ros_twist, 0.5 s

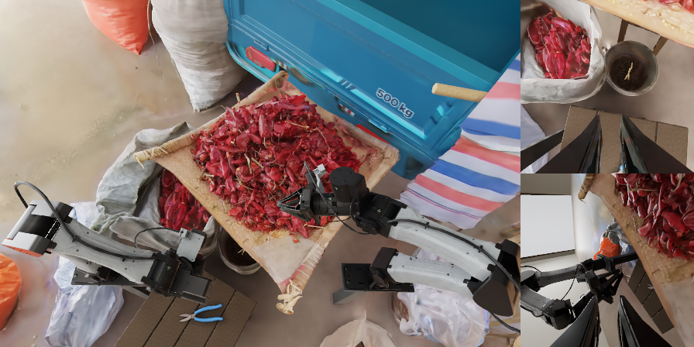R 134 -101 696, 15 89 -44, -9 -43 -90, 20. L 38 143 545, 57 -15 -81, -29 -96 -3, 20. Camera -193 -25 1428, 50 -1 -87, 2 -100 3

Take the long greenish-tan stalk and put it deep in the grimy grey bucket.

right_twist: {linear: {x: 0.000, y: 0.000, z: 0.000}, angular: {x: 0.00, y: 0.00, z: 0.00}}
right_gripper: {position: 0.020}
left_twist: {linear: {x: 0.008, y: 0.002, z: 0.037}, angular: {x: 0.04, y: 0.08, z: 0.00}}
left_gripper: {position: 0.020}
